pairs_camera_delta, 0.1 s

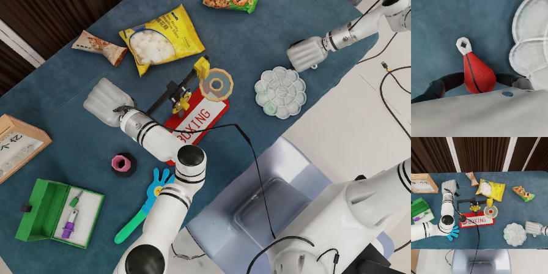R 318 -260 1099, 17 -14 98, -83 51 22, 43, tips 0 96 124, -13 133 148, -18 69 92, -34 75 80, -51 77 69. L -205 -104 832, 13 -28 95, -81 -59 -6, 33, tips -1 96 121, 17 126 146, 20 69 88, 37 74 78, 53 77 69. Camera 1052, 1 -19 -98

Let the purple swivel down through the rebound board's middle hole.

R: position x=+0 y=+0 z=+0 grip=-43 index index_x=+0 index_y=+0 index_z=+0 | L: position x=-22 y=+28 z=+8 rotation rx=-0.8 ry=-0.9 rz=-1.3 grip=-3 thumb thumb_x=+0 thumb_y=+0 thumb_z=+0 index index_x=+0 index_y=+0 index_z=+0
